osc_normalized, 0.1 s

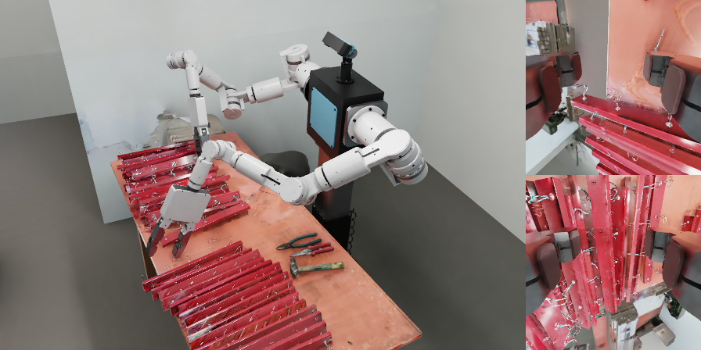R 514 -255 176, 3 43 -90, -2 90 43, 100. L 776 119 48, 50 10 -86, -85 -12 -51, 100. Camera 871 1474 1298, -28 -78 -56, -94 34 0

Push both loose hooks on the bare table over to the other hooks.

[0.000, 0.000, 0.000, 0.000, 0.000, 0.000, -1.00, -0.030, -0.015, 0.002, 0.000, 0.000, 0.000, -0.98]
